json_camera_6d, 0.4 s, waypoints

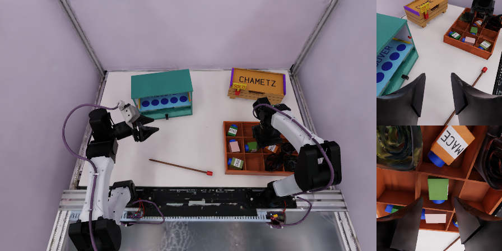R 320 73 946, 27 43 86, 14 86 -48, 54. L -135 -5 800, 87 -35 34, 48 76 -45, 43. Camera 954, -2 -49 -87
{"right": {"position": [0.320, 0.073, 0.946], "rotation": [0.951, -0.254, -0.176, 0.142, 0.865, -0.482], "gripper": 0.054}, "left": {"position": [-0.135, -0.005, 0.800], "rotation": [0.097, -0.552, -0.828, 0.477, 0.756, -0.448], "gripper": 0.043}}

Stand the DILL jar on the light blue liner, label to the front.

{"right": {"position": [0.319, 0.097, 0.986], "rotation": [0.950, -0.262, -0.172, 0.147, 0.858, -0.493], "gripper": 0.054}, "left": {"position": [-0.135, -0.005, 0.800], "rotation": [0.098, -0.551, -0.829, 0.478, 0.756, -0.446], "gripper": 0.044}}
